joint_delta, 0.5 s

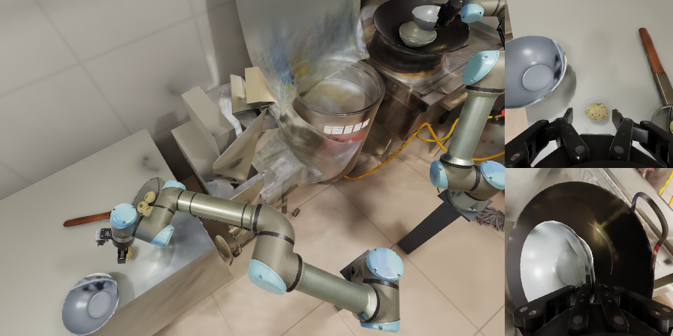R joints 45 -58 55 -113 -85 -98, 691 -779 270, 36 -25 -90, -73 52 -44, 5. L joints 131 -31 30 -114 -79 -201, 599 1072 101, 19 41 -89, 91 -42 0, 69. Camera 1 745 1122, 50 -24 -83, -55 -83 -9

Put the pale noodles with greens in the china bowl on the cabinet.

R500500500500500500495 L491513477531499484499
